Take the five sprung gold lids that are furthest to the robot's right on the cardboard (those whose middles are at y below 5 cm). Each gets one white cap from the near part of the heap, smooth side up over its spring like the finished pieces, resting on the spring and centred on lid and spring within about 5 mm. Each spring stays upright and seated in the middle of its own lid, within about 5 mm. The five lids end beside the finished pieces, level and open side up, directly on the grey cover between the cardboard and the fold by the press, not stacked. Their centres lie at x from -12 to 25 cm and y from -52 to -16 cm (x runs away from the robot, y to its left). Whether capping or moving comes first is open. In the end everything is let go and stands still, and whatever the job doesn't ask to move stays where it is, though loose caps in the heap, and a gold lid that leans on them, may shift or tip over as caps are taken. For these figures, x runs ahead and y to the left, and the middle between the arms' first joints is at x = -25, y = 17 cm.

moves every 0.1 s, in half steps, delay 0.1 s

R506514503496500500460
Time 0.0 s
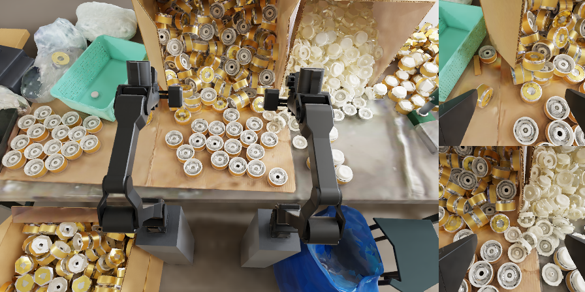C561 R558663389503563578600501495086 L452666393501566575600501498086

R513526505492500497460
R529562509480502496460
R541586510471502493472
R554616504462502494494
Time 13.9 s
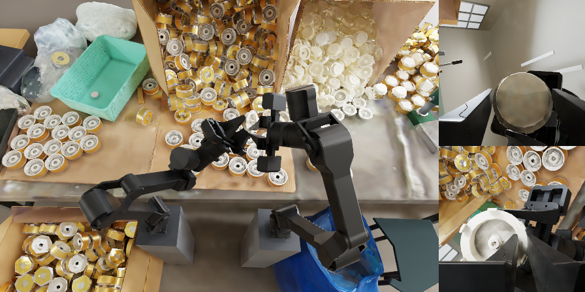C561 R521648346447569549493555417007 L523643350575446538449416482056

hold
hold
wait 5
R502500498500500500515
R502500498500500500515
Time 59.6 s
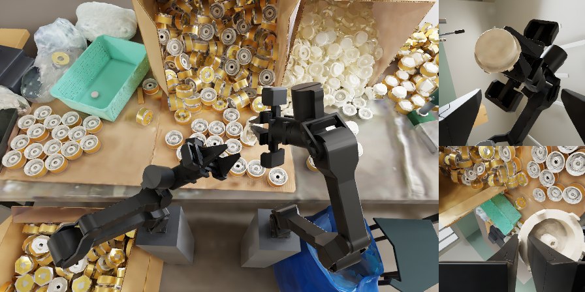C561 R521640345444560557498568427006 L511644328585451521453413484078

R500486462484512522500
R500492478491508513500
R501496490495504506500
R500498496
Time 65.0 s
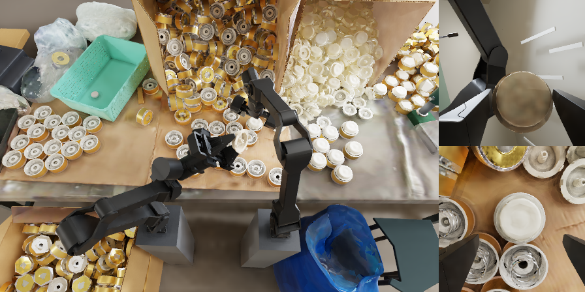C561 R538716401510597521588501452082 L515641335582447521449415484057

hold
hold
hold
hold
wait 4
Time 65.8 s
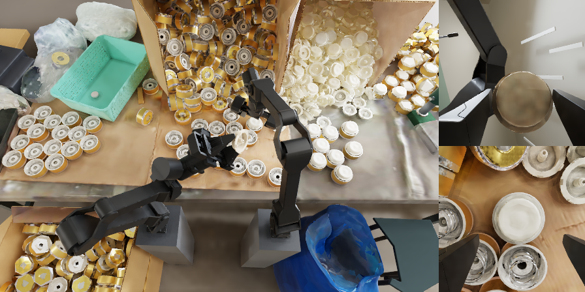C561 R538717401510597520588501452082 L515641335582447521449415484057

R500508502
R501516506
R503536510
R505550513
R507556513
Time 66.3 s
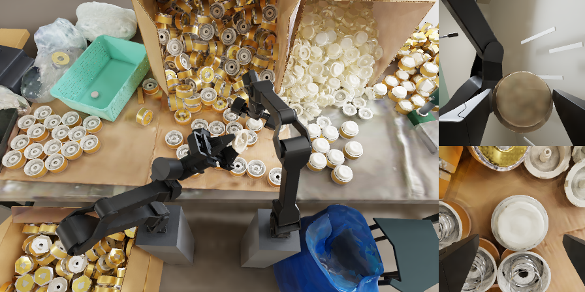C561 R538722402510597520588501452082 L515641335582447521449415484057

R507556513
R503542510
R503526506
R502510504500500500480
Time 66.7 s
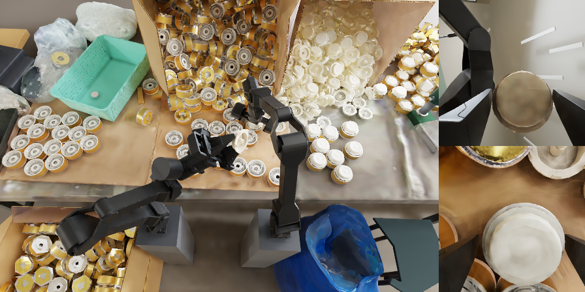C561 R539731404510598520588501452082 L515641335582447521449415484057

R500504500500500498480
R500498500500500500492
hold
hold
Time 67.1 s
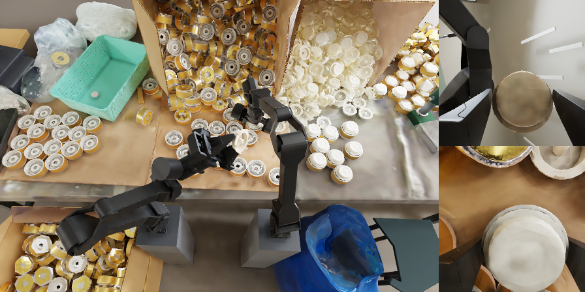C561 R539732404510597520588501452067 L515641335582447521449415484057

hold
R500500500500500498506
hold
R502488500 L507506507501496506500
R500478500 L513512513503492510500
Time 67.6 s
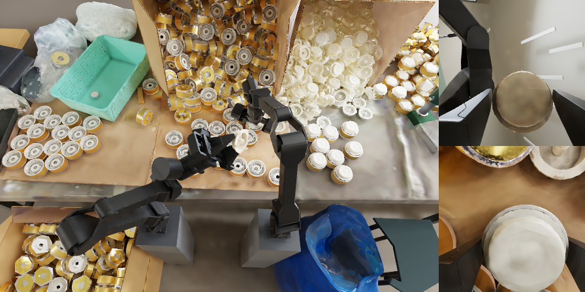C561 R539732404511597520588500452067 L516641335582447521450415484057

R502448498 L529530525510482523500
R504426496 L542548537512476536500
R522430486500502500500 L550566542517474548500
R539442478500506500500 L551578546520472554500
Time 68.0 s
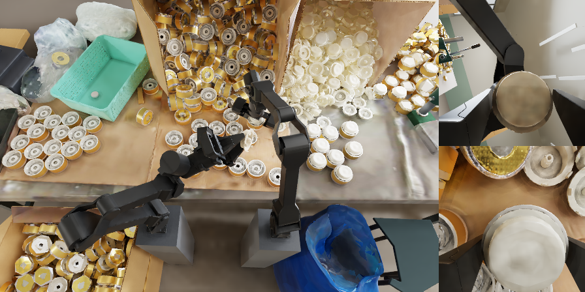C561 R540721404511597520588500452067 L522649340588462528470409473057

R568468463500510500500 L548588541524476561500
R588490451500512500500 L543592535525480563500
R607502441500516500500 L533598526527488565500
R613502438500518500500 L526600521529492567500
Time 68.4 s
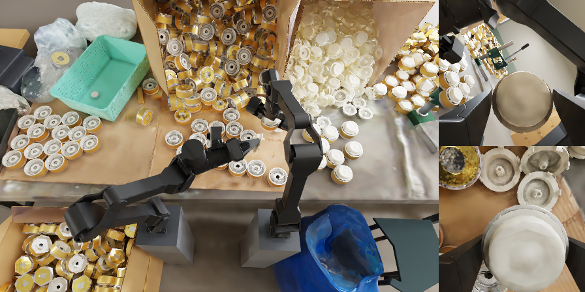C561 R555715397512597519584501445067 L531668348592496538514411456057

R617502436500518498500 L516600516531498570500
R620502434498518498500 L509600509531504572500
R620502434498518500500 L500598502531510572500
R618502434500518500500 L492596497529516571500
